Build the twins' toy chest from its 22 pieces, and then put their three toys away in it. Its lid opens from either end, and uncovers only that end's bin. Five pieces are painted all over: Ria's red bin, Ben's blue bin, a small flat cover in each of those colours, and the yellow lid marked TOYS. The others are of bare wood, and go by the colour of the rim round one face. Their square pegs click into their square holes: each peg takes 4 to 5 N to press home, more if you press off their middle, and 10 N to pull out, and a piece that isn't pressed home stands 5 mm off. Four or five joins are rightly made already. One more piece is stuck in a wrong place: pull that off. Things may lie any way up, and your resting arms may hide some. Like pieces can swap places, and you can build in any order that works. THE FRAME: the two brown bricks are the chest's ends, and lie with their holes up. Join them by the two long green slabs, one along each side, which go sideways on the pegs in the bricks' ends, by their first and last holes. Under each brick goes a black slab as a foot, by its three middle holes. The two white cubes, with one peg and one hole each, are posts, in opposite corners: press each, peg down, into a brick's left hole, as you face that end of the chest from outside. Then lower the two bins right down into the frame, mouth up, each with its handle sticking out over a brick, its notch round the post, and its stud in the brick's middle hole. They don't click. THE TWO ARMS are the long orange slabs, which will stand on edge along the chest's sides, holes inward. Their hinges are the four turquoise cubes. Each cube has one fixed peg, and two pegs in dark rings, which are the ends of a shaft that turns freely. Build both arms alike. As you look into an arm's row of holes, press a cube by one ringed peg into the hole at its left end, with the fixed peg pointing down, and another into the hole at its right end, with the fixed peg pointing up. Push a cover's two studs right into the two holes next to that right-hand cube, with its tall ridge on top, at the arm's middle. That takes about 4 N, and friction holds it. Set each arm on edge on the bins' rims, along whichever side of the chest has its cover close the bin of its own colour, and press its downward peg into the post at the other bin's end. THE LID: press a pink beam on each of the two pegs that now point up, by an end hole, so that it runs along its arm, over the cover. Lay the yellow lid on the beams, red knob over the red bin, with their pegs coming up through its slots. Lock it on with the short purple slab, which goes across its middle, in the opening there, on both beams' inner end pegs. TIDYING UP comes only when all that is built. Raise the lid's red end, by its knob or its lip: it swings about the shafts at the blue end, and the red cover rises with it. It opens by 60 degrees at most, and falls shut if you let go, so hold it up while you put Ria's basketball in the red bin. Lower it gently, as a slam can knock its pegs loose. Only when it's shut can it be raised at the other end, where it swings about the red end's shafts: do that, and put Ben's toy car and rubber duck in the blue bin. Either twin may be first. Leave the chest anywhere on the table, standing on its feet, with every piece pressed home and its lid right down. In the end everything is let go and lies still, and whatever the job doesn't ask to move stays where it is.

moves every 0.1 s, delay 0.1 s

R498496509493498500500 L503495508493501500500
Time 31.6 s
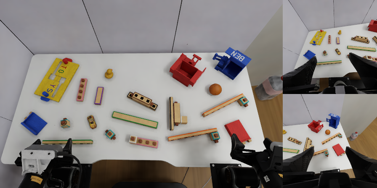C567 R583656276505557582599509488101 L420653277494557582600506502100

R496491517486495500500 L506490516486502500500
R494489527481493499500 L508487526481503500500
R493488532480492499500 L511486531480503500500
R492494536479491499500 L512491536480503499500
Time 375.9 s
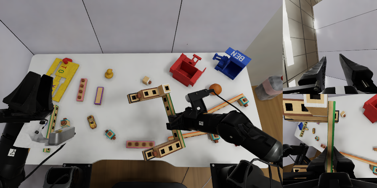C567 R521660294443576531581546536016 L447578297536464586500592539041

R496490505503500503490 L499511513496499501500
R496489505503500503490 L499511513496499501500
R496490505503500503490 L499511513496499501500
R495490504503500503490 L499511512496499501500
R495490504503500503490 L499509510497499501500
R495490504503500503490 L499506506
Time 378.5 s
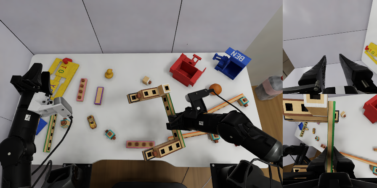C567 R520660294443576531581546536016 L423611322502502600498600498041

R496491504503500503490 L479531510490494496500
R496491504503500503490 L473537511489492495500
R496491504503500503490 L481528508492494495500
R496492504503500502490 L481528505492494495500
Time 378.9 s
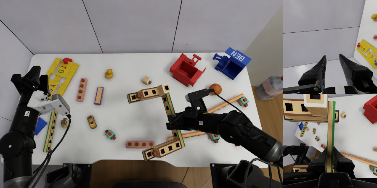C567 R520659294442575532581546537016 L416621325495512599503599488041

R497494503 L479530504491494494500
R499496501 L474537505489492492500
R500498500 L482529504491495494500
L482529501491495494500
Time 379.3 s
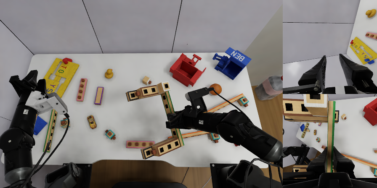C567 R519658295441574533580547537016 L408630327488521597511597480041

L480532499491494493500
L476539499489493491500
L484529499492495493500
L484528497493495492500
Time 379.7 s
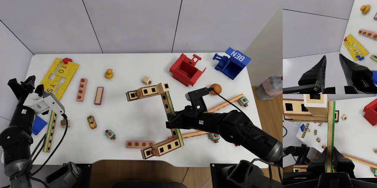C567 R519658295441574533580547537016 L401640327483532593520594472041

L482533495492494491500
L480536494491493489500
L480539493490492487500
L480540491491492486500
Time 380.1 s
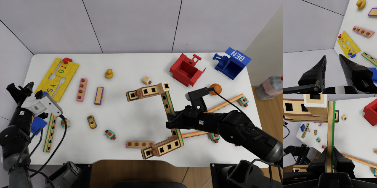C567 R519658295441573533580547537016 L395650325480541589531589466041

L483539490491493487500
L485538488492493487500
L486538487492492486500
L489534488493493487500
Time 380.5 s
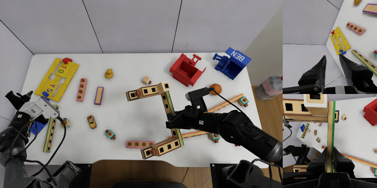C567 R519658295441573533580547537016 L388662321479553582547579461041

L490534486494492485500
L490537484494492483500
L493530487495493485500
L495530486496492484500
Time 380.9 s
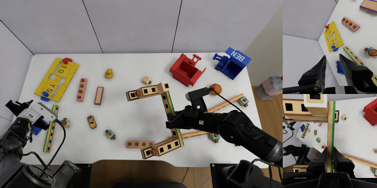C567 R519658295441573533580547537016 L384673316480562576562568461041

L496532484496491482500
L497536481496489479500
L499535481497488477500
L501533482499488477500
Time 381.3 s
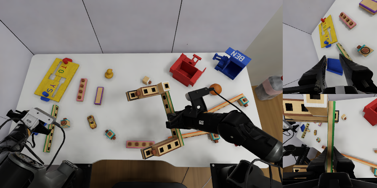C567 R519658295441573533580547537016 L381684311484568571578553466041

L502530483500487477500
L504528485500487478500
L505524486501488480500
L505517491501491485500
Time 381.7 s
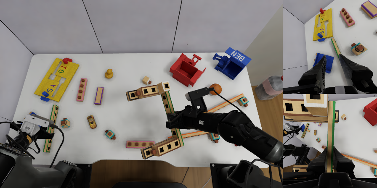C567 R519658295441573533580547537016 L381694305491572569592532479041

L506513493502492486500
L506511494502493487500
L506511494502493487500
L506509495502494489500
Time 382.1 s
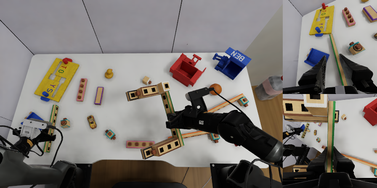C567 R519658295441573533580547537016 L381698302495572569597519488041

L506508495502494490500
L507508495502494490500
L507507496502494490500
L506507496502494490500
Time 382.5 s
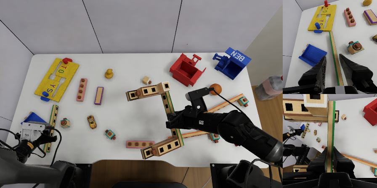C567 R519658295441573533580547537016 L382701300497572569599509495041

L505504498502496493500
L505502499502498496500
L505501501502499497500
L505500501
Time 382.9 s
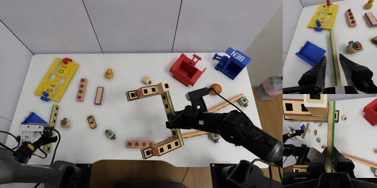C567 R519658295441573533580547537016 L382703299498571570600504500041

L505500501
L505500501
L505500500
L505500500
L505500501
L505500501
L505500501
L505500501
L505500501
L505500501
L504500501
L503500500
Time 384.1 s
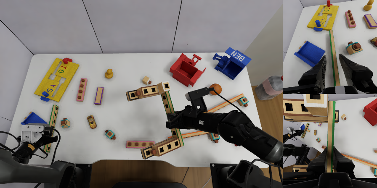C567 R519658295441573533580547537016 L383703299498571571600502500041

hold
hold
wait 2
L500506506
L500511511
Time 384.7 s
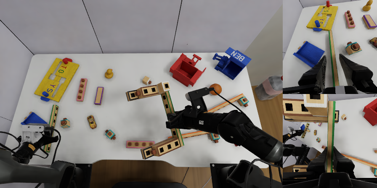C567 R519658295441573533580547537016 L384703299499570571600502500041

L500513513
L499511512
L499508509
L498506508
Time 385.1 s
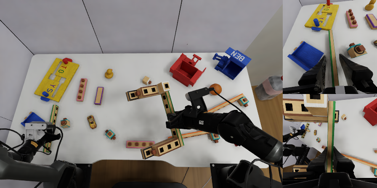C567 R519658295441573533580547537016 L384706303499570571600501501041

L498506507
L498506508
L497506509
L496505509
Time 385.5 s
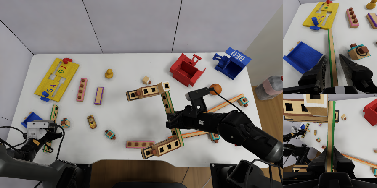C567 R519658295441573533580547537016 L385709304499571571600500501041

L496504508
L496501506500502502460
L497500505500502502460
L497499504500502502475
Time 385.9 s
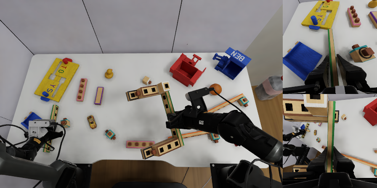C567 R519658295441573533580547537016 L384710306499571571600500501020

L498499503500502502486
L497499503500501502486
L497499503500501502486
L497499503
L498499503
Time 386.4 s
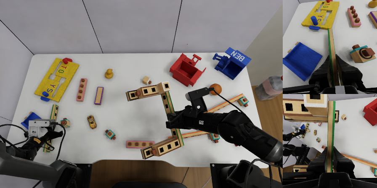C567 R519658295441573533580547537016 L384710306499571571600501501015

L498499503
L497500502
L497500502
L497499502
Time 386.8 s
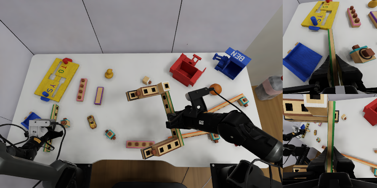C567 R519658295441573533580547537016 L384710306499571571600501501015

L497499502
L497500502
L497500502
L497499502
L498499502
L498500502
L497500501
L497499501
L497499501
L497500501
L497500501
L498499501
L498499501
L497500501
L497500501
L497499501
L498499501
L498500501
L498500501
R514494498497504500490 L495486503500500502490
R528489497495508500490 L492473505500499503490
R527490496495508499490 L493473505499498503490
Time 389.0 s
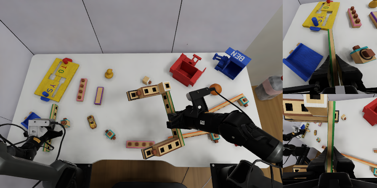C567 R521656295441573534580547536016 L383708306497570571600502501015

R528488492495508500490 L489477510499496505490
R530485489496508500490 L483480514498492508490
R536481488497509500490 L477478518499489510490
R526487490497507500490 L480483514499490508490
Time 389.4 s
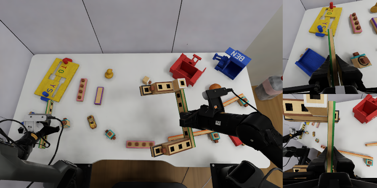C567 R531650294445574538583548528016 L381701309491571570600508505015

R528480489504506500490 L482476518501486507490
R534469487510506501490 L483468524503483507490
R535463490517506500490 L491462528504479503490
R530463494520504499490 L499461528506477499490
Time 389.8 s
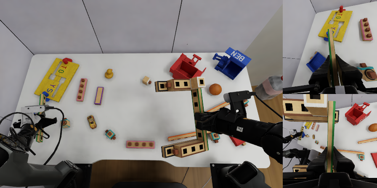C567 R541641291446570548584548525016 L376695315476570567597516518015

R519468500521501498490 L514467523506478492490
R514470505522500497490 L524472519505480487490
R506481507515499498490 L519480512504487490490
R503480511516499499490 L524485509503490488490
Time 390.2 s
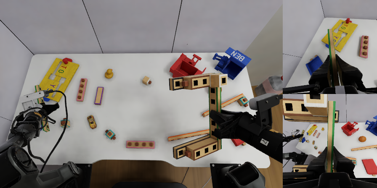C567 R548631290447557563585540535016 L381686323466570563591508540015

R502479513517499498490 L532487508502492486490
R501481512515499499490 L530488508502494487490
R499481513515499499490 L533489505501494486490
R498481515516499498490 L537490504501495484490
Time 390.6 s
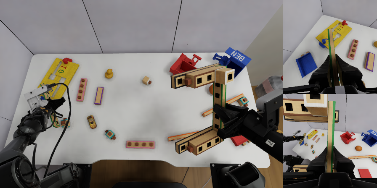C567 R549624294447546571585531543016 L390684324471574561588495547015

R498483514515499499490 L535490504501496485490
R497483514516499498490 L537490502500497484490
R496484515516498497490 L540490501500499484490
R495485514515498496490 L540491500499500485490
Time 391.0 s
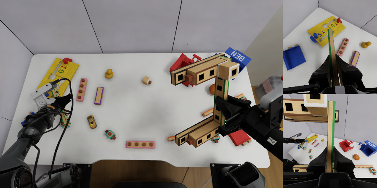C567 R548618298446533577584522549016 L402684325481578559583480552015

R494485514516498496490 L542491498499501485490
R492487515516498496490 L543490497498501484490
R491489516514499496490 L541490497498501484490
R489490515514498495490 L542489495498501484490
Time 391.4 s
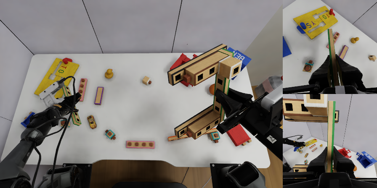C567 R546611302444520581583509555016 L415683324495582557579468552015

R488490515515498495490 L544488493498502484490
R488491514514498495490 L543488493497503485490
R486492513514498495490 L543487491497503484490
R484492512514497494490 L544485489496504484490
